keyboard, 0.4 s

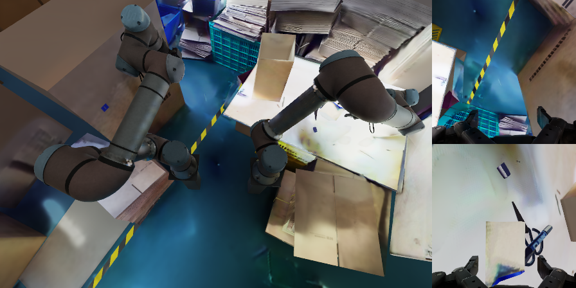R 724 938 658, -42 82 39, -59 -57 57, 88. L -243 602 713, 5 89 46, -100 2 8, 87. Camera 1019, -3 90 42, 100 4 0

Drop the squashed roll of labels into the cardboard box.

R> a8 f18 w8 x1
